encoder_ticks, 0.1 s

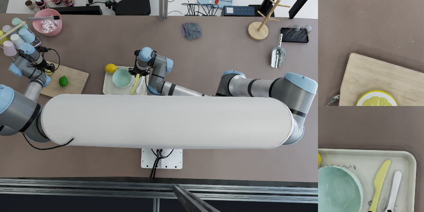R joints 27 -26 65 -76 112 76, 448 168 115, 0 22 -98, -1 -98 -22, 26. L joints -72 -96 -63 -128 -132 -25, 516 804 26, 0 0 -100, -2 -100 0, 59. Camera -163 19 1561, 27 0 -96, 1 -100 0
2359,1757,2791,1185,3324,2912,26,1224,955,1326,589,543,1768,59

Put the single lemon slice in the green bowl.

2395,1589,3047,1088,3353,2889,37,1206,970,1271,644,538,1791,18
